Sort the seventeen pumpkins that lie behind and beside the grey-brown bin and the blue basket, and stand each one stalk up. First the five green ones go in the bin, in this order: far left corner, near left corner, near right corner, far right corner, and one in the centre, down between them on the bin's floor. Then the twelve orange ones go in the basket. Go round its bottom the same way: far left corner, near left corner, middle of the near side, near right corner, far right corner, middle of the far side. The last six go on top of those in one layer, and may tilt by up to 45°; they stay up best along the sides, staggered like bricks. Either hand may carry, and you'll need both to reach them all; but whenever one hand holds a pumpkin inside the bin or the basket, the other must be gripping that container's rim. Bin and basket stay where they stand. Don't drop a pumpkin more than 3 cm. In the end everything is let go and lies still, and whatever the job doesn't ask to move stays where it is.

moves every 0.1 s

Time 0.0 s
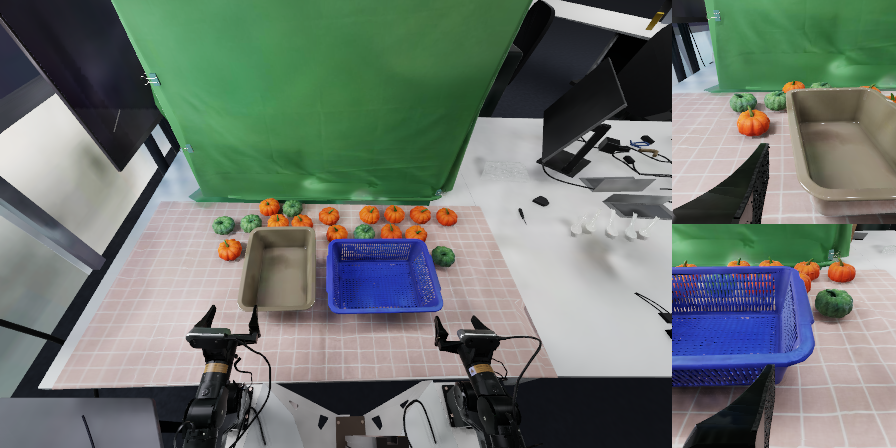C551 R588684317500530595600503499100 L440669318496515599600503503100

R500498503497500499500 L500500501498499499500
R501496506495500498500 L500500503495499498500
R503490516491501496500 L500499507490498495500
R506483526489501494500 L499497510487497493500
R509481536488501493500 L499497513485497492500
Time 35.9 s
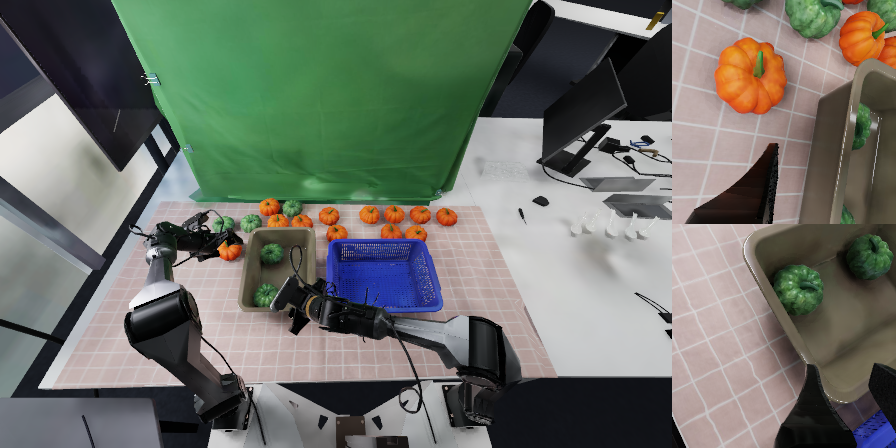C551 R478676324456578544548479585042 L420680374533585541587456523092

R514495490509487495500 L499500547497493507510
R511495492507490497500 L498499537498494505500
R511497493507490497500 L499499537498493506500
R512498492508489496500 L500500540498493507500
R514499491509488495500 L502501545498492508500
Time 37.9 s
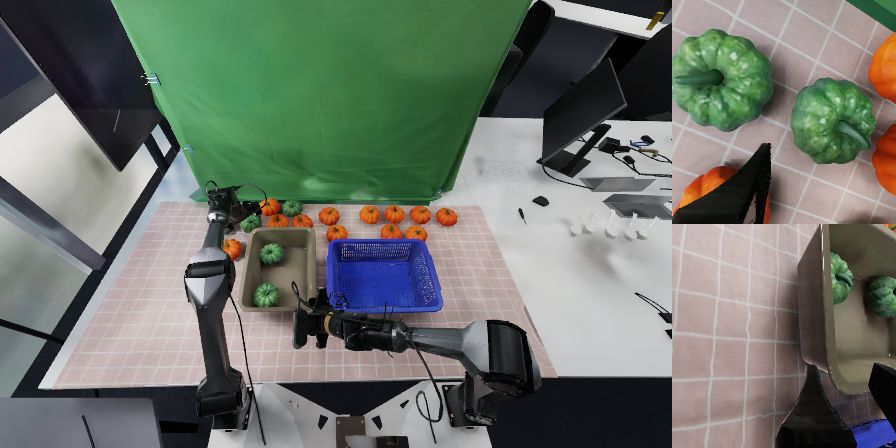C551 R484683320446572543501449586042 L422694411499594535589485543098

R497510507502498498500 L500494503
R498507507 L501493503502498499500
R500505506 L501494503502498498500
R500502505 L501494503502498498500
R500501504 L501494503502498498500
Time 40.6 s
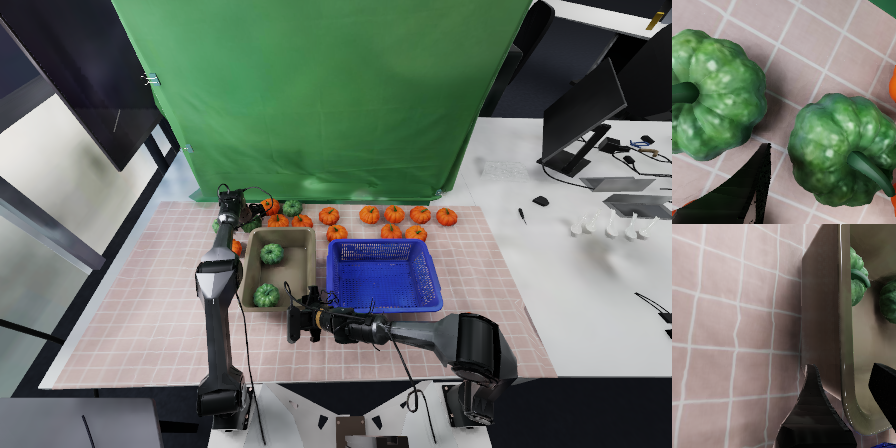C551 R479692326447572544498447585042 L423702416493594533588490546098

R494506505 L500516505
R497503502499501501495 L500511503500501502495
R499501501499501501495 L500507502500501502495
R500500500499501501490 L500504501500501502490
R500500500499501501490 L499502502501501502490
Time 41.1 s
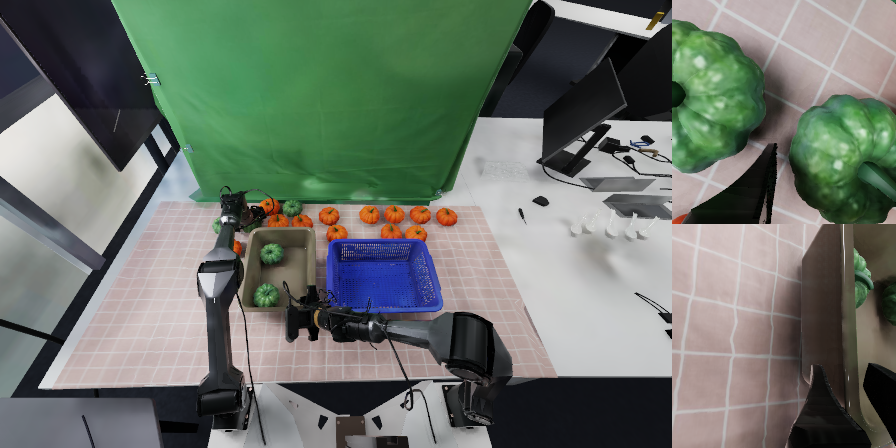C551 R478694327446572543498447585034 L423706417493594533588490546089

R500500500499501500490 L499502502501501502490
R500500500499501500490 L499502502501501502490
R501500500500501500490 L499502501500501502490
R501501500499502500490 L500502501500501502490
R502501500499502500490 L500502501500501501490
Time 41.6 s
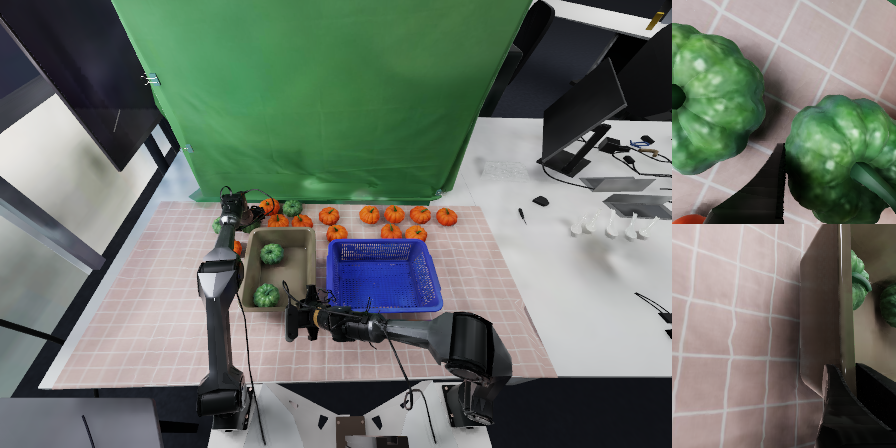C551 R477693327446572544498447585014 L423706417492594533588491546077

R502501499499501500492 L500502501500500501490
R502501499499502500494 L500502501500500501495
R502501499499502500495 L500502501500500501495
R502501499499502500495 L500502501500501501495
R502501499499501500505 L499495500501500501505
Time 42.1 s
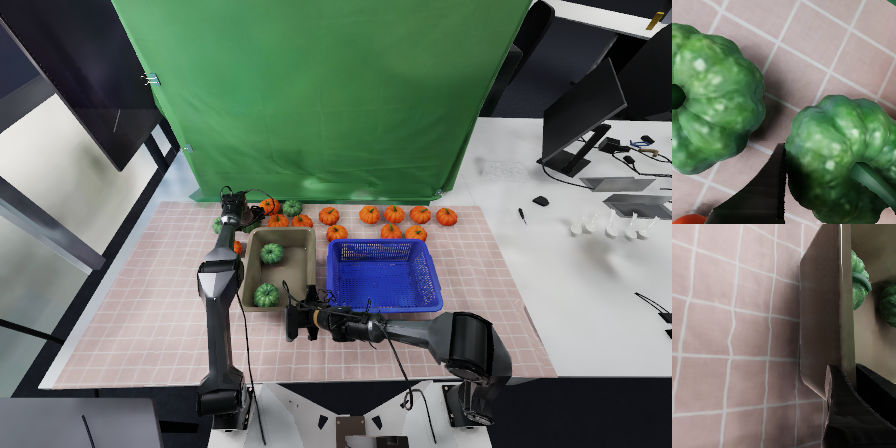C551 R477693327446572544498447585011 L423706417492594533588491546077

R502501499 L499489498
R502500499 L499476495502499500500
R502500499 L500464492502498500500
L502454488502497499500
R502500499 L505452484502496498500
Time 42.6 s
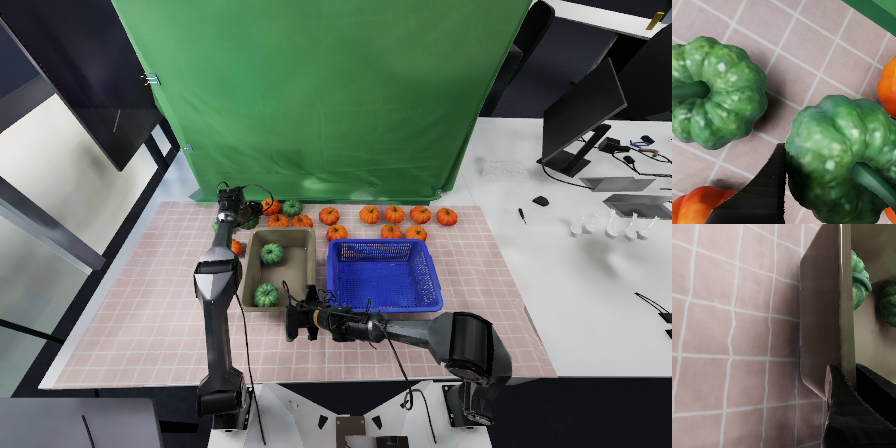C551 R477693327446572544498447585011 L423696415492593535587489548077

R502500499 L506456483502496498500
L512462478500496498500
L517467473499496497500
L519471470498496497500
L522478467497496497500
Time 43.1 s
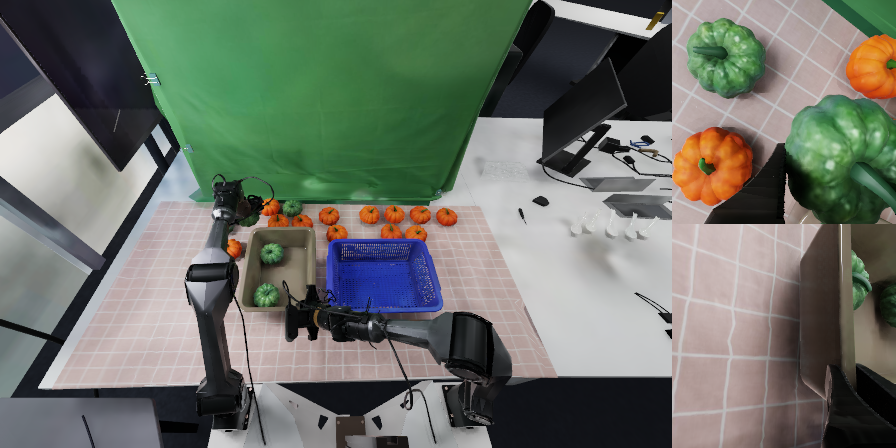C551 R477693327446572544498447585011 L428682406493593535584486553077

L524485464495496497500
L524490462494496497500
L524496461494496497500
L524499461493495497500
L524501462493495497500
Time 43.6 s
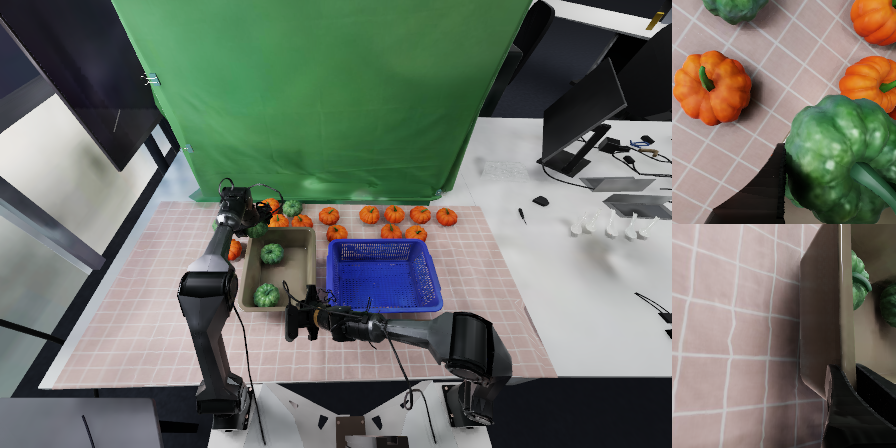C551 R477693327446572544498447585011 L439681392496596527580487559077

L523502464494496497500
L520503466494497498500
L516502471495497498500
L513501476496498499500
L510500481497498499500
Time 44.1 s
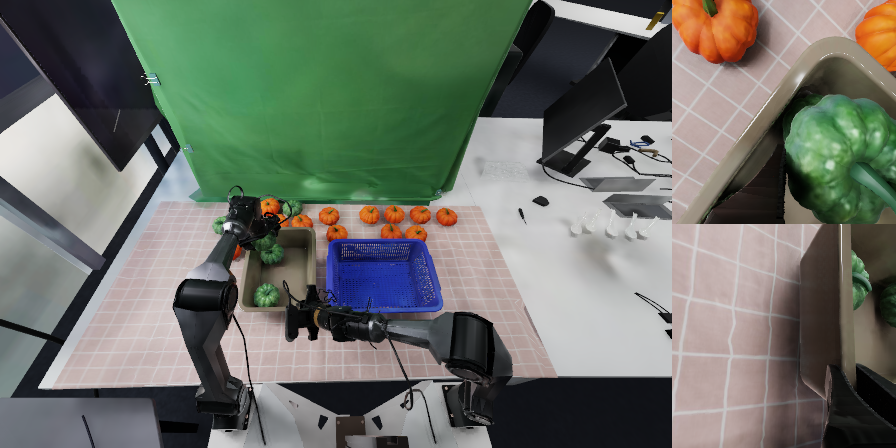C551 R477693327446572544498447585011 L446682381498598519577489563077

L509499484
L507499486498499499500
L506499487
L505499489498499499500
L506499489
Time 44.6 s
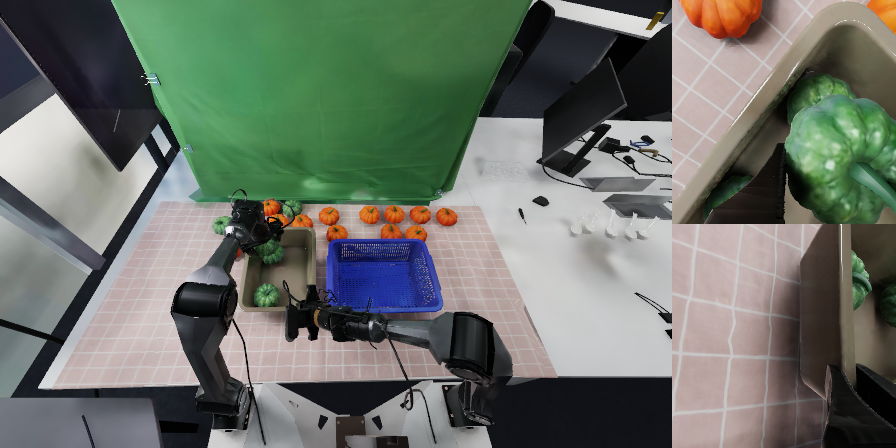C551 R477693327446572544498447585011 L449683376498599517576490565077

L506499489
L506499489498499499500
L504498492
L502497495
L501497495
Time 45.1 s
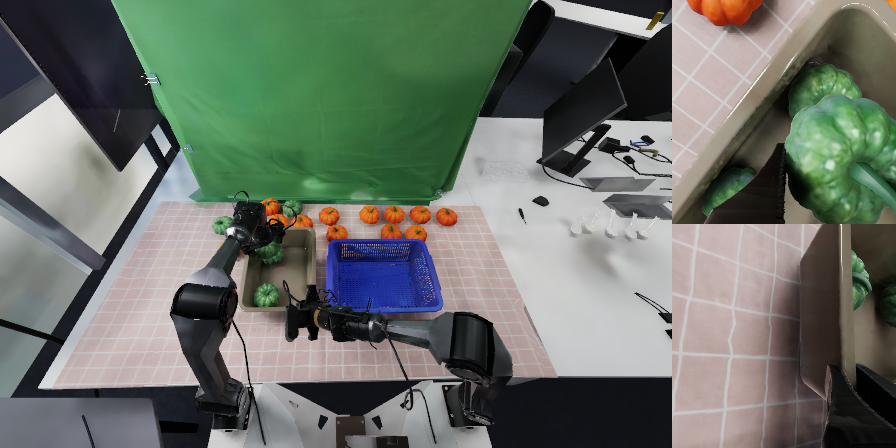C551 R477693327446572544498447585011 L450683375498599516575491566077

L501497495
L501497495
L501497495
L501498496
L501499497
hold
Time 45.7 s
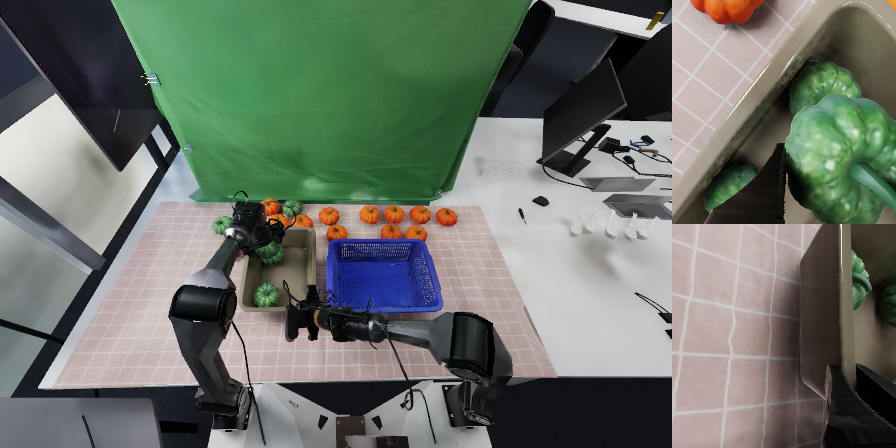C551 R477693327446572544498447585011 L450683374499599516575490566077

hold
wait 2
L505502493499500500500
L509504487498499499500
L516507477496498498500
L521509471494497497500
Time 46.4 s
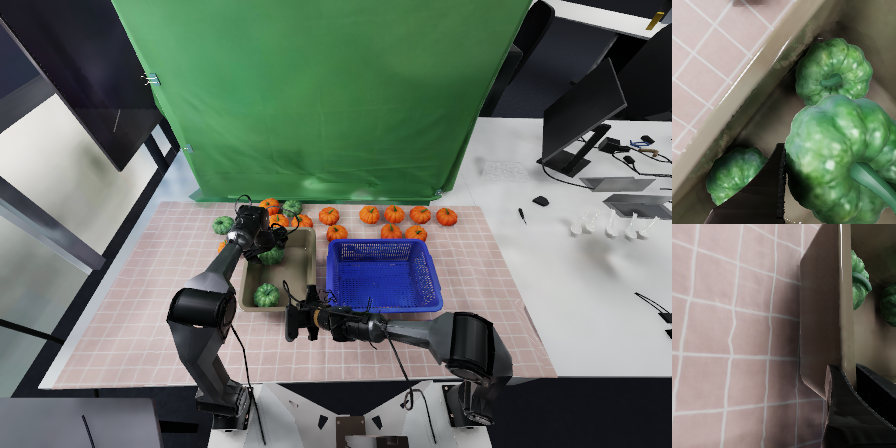C551 R477693327446572544498447585011 L454684368500599512574492567077

L518507475495498497500
L519508474495497497500
L520508471494497498500
L523509467493496497500
L517507476495497498500
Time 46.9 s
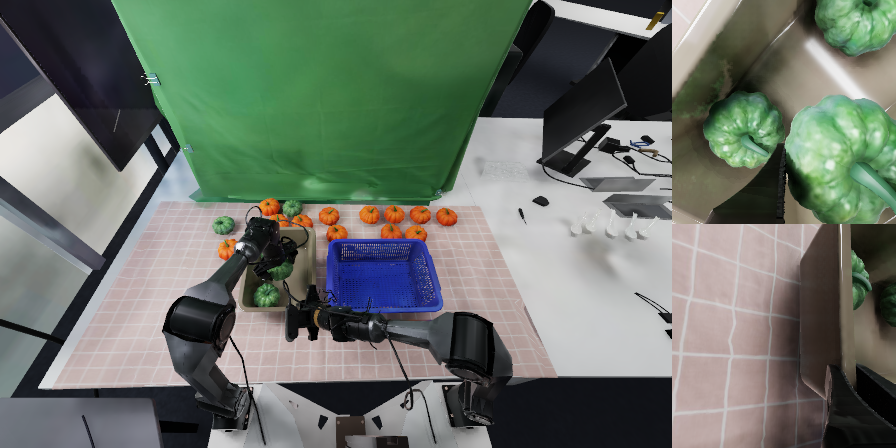C551 R477693327446572544498447585011 L463687356503600503571495570077

L517510476496497498500
L518513474496497497500
L518513475496498497500
L516521483498498497500
L514528489500498497500
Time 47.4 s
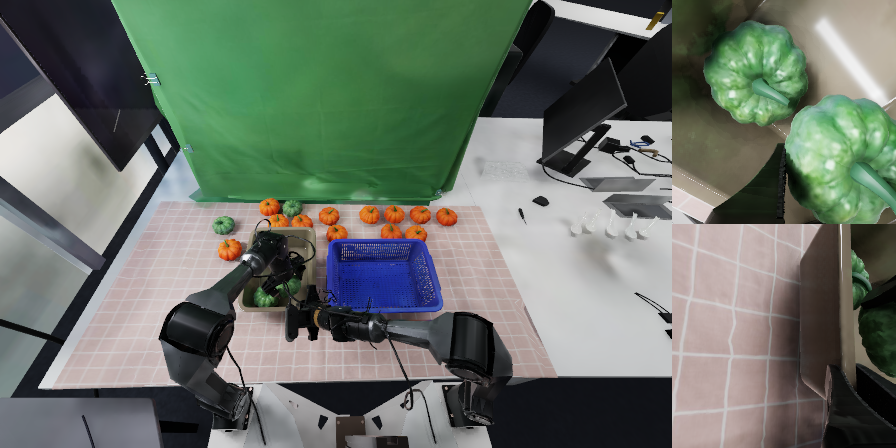C551 R477693327446572544498447585011 L469693344506600496569499572077

L510531496502498498500
L507530501502499498500
L504524505
L502521505
L501514504501500500514
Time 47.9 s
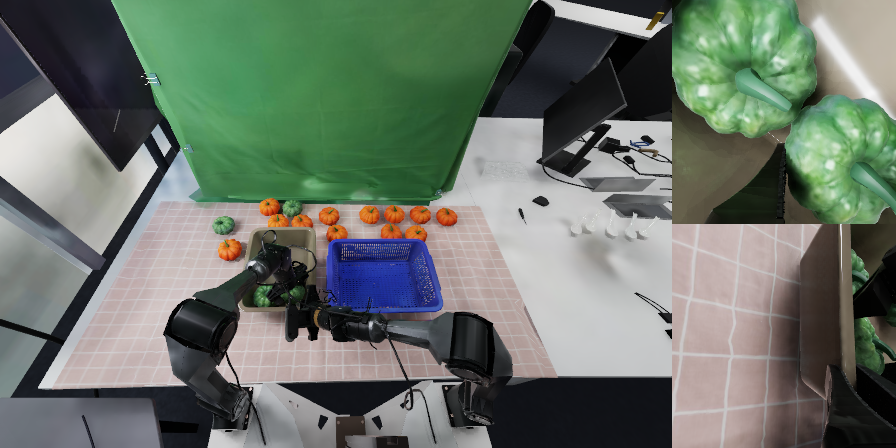C551 R477693327446572544498447585011 L471702343508600498568496574077

L501509503501500500511
L501507503500500500505
L501506503
L500506503
L500505503
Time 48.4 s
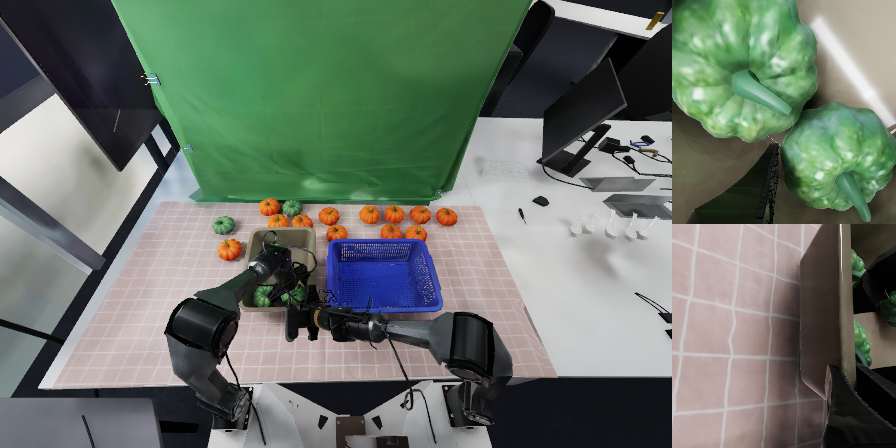C551 R477693327446572544498447585011 L471703344508600498568496574087

L500497502501502501500
L499489502502502501500
L496473509505506502500
L493459516508509503500
L491460527510511505507
L489468535511511506507
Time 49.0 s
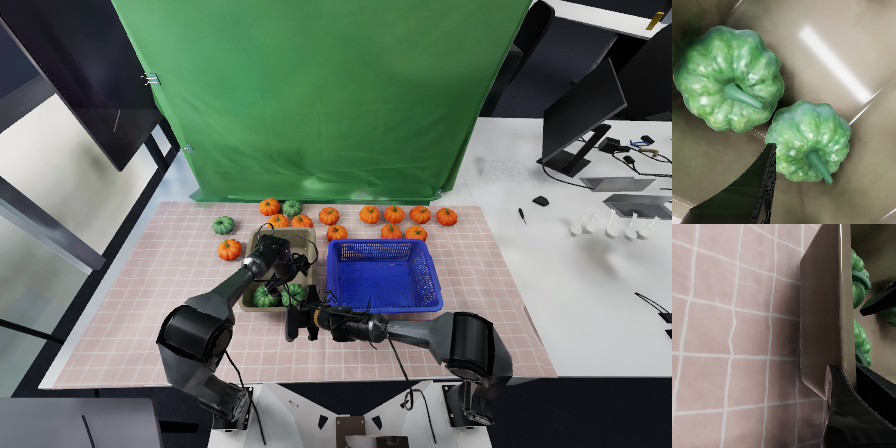C551 R477693327446572544498447585012 L471692347507600504573492568090

L489475539510511506500
L491486529507508505500
L491493531506507505500
L491496536506508506500
L490495544507509506500
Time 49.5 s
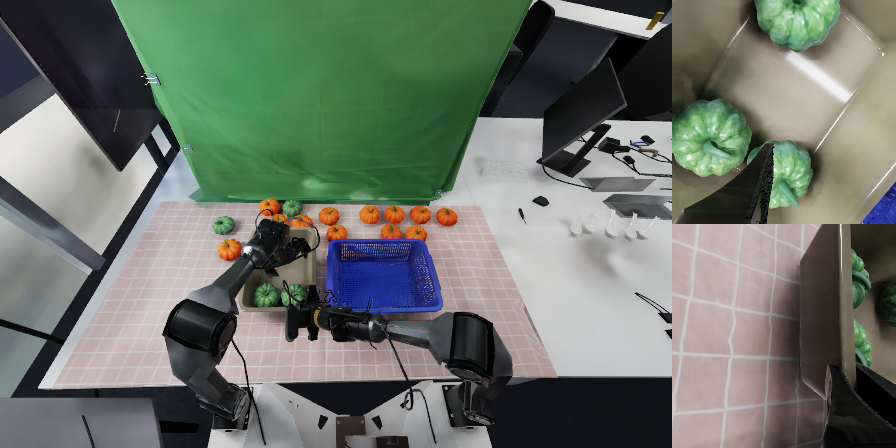C551 R477693327446572544498447585012 L470684362503598517581487557094

L491497535506507505500
L491497536506507505500
L491497540507508506500
L491496546508509506500
L492498536506507505500
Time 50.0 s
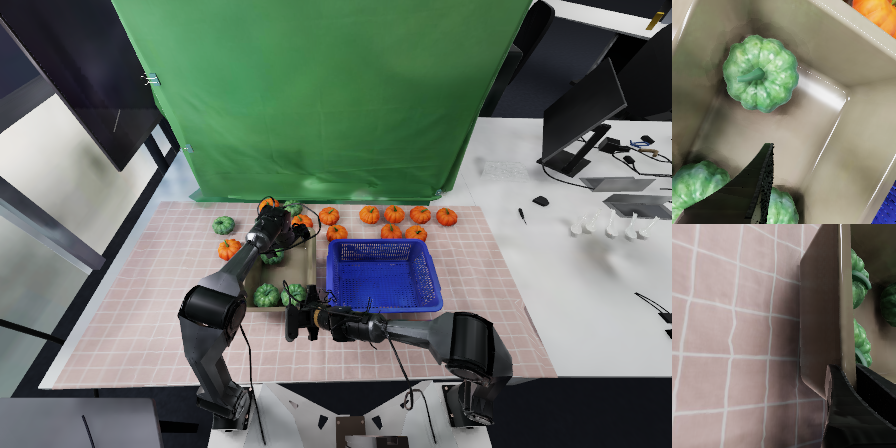C551 R477693327446572544498447585012 L468681376501597525587487547094

L492498538507507505500
L492498542508508506500
L491497549510509506500
L492498539508507505500
L492500540509507505500
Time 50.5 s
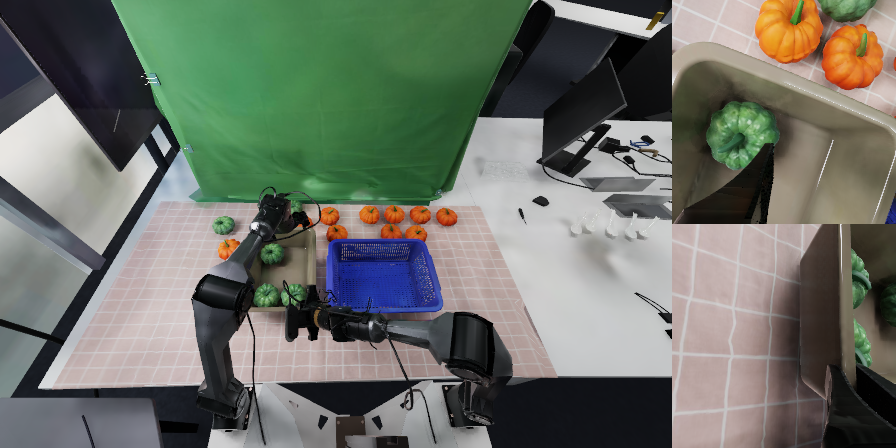C551 R477693327446572544498447585012 L466680390499594534592488538094

L492501544509508505500
L492502551511509506500
L492502540509507505500
L492505540509506505500
L492507543510507505500
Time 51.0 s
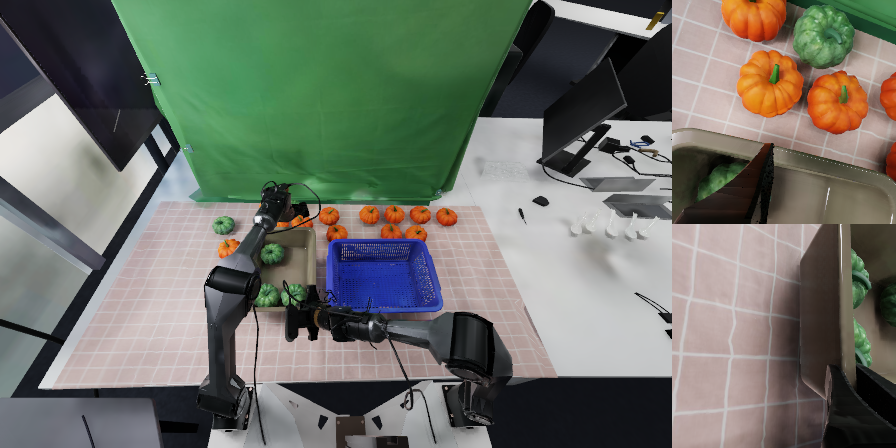C551 R477693327446572544498447585012 L465681403498591542595489528094

L492509549512508505500
L492508539509507505500
L493510537509506505500
L493512537509506505500
L493513537510506505500
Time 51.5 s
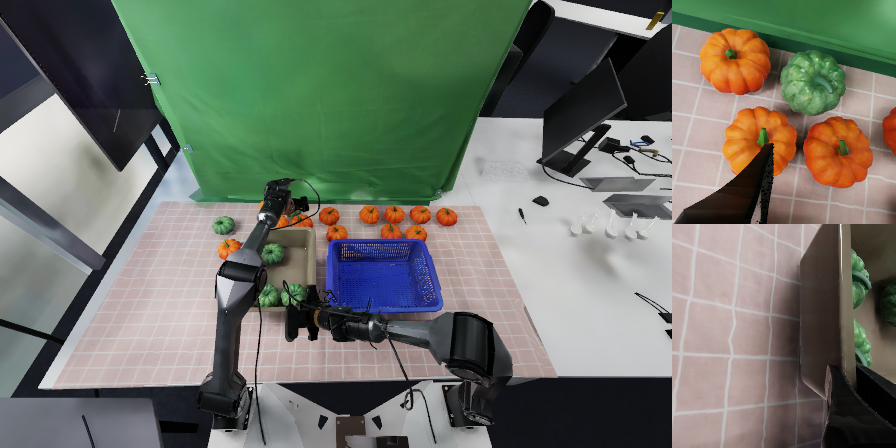C551 R477693327446572544498447585012 L464686418499585552598490518094

L493512533509505505500
L493509526508504504500
L494507522507503504500
L494506519506502503500
L494505517506502503500
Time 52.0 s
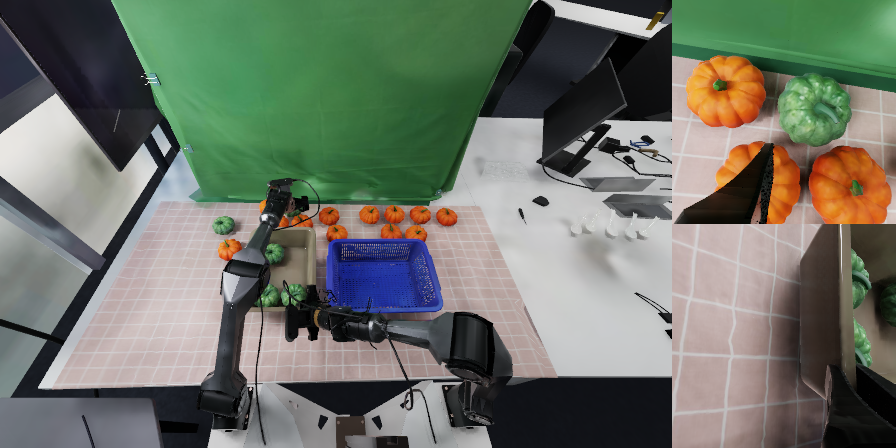C551 R477693327446572544498447585012 L464690425499582558599493513094

L494506516505502503500
L494505515505502503500
L494505515505501503500
L494505515505501503500
L494504513504501503500
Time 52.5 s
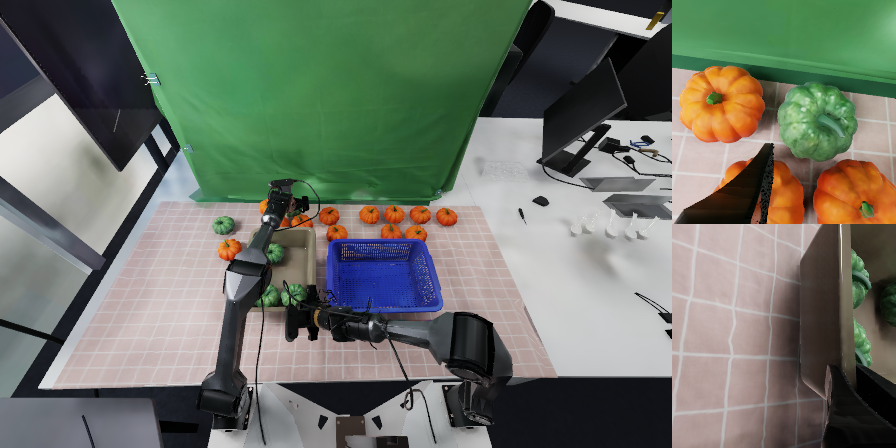C551 R477693327446572544498447585012 L464693428498580560599494511094

L494502510504501502500
L495500508503501502500
L495500507503501502500
L494500507503501502500
L494501506
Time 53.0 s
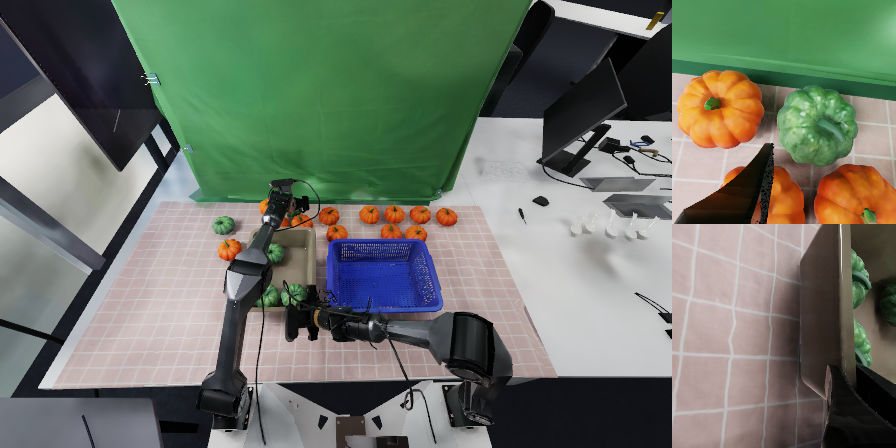C551 R477693327446572544498447585012 L464693429498579561599494510094

L494501506
L494501506
L495500506
L495500506
L495500506
L494500506
L495500506
L495500506
L494501510503501502500
L493501515505502503500
